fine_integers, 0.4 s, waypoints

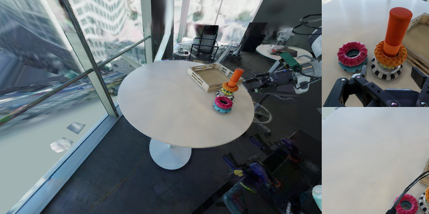R 495 -158 114, 62 53 -58, 64 -76 -1, 88. Camera 279 510 466, 60 -34 -72, -47 -88 2
49498,-15783,11437,-23842,-8678,-12305,8800

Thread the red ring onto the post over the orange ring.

43479,-4930,7644,-26269,-4410,-13624,8800
